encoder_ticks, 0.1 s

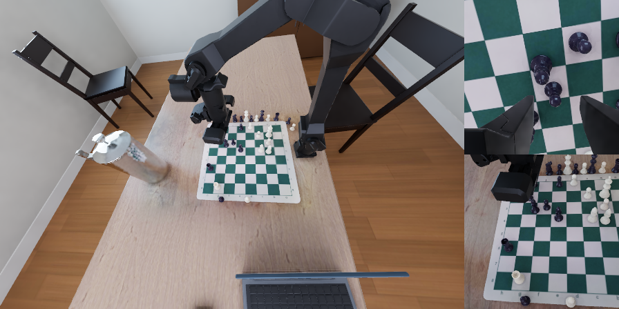R joints -9 100 73 -66 1 2, 298 -49 85, -4 -1 -100, -20 -98 1, 30. Camera 224 254 473, 10 -47 -88, -99 -2 -10
1945,3189,2884,1302,2054,2075,30

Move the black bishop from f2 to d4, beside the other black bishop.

1966,3199,2872,1324,2053,2094,28
